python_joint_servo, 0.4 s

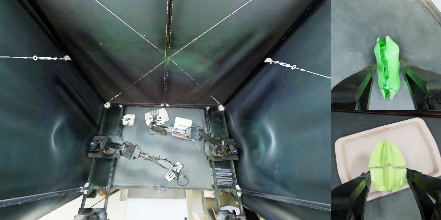R joints -13 47 -36 -43 72 85, 252 82 85, 67 2 -74, 8 -100 4, 46. L joints -17 47 -30 -10 56 28, -207 -100 19, -23 -25 -94, -74 68 0, 33. Camera -218 15 1241, 44 -2 -90, 2 -100 3
right.servo_j([-0.222, 0.812, -0.632, -0.755, 1.263, 1.479])
right.gripper.move(0.046)
left.servo_j([-0.300, 0.814, -0.530, -0.170, 0.981, 0.491])
left.gripper.move(0.033)

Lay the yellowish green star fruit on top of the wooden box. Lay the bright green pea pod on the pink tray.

right.servo_j([-0.186, 0.635, -0.447, -0.820, 1.313, 1.566])
right.gripper.move(0.039)
left.servo_j([-0.300, 0.808, -0.525, -0.169, 0.981, 0.490])
left.gripper.move(0.026)
